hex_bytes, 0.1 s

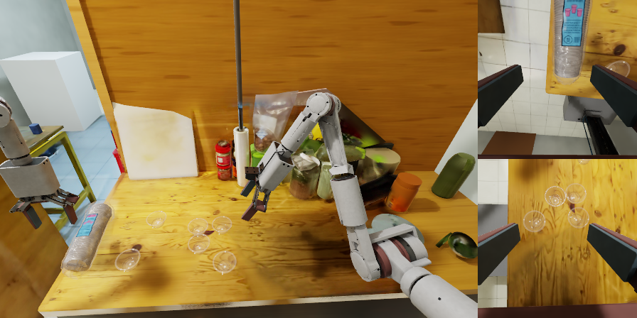R 15 440 435, -46 89 -1, -3 -1 100, 78. L -479 477 406, 1 100 -7, 98 0 17, 78. Base. Camera 623, 0 55 83, 100 0 0

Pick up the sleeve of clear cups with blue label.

80080080080080080000580080080080080080000E8387F2800
